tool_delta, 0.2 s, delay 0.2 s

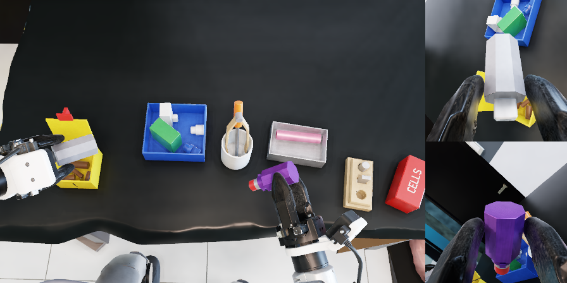R 110 555 165, -25 -18 95, 58 76 30, 33. L -233 552 206, 49 66 57, 26 51 -82, 33. Camera 740, 0 92 38, 100 0 0

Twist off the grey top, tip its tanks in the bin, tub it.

R500500500500500500489 L535524523508496463490
